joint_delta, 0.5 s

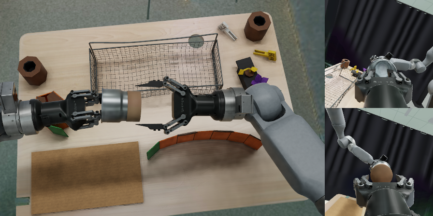R joints -56 70 1 78 24 32 -66, 395 69 263, 5 98 17, 95 -10 30, 83. L joints 55 -36 4 -83 -58 3 70, 398 104 272, 5 -100 -7, -93 -7 37, 37. Camera 100 46 1077, 33 -4 -94, -11 -99 0

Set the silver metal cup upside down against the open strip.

R501501499501498497499472 L502501498497499503496519
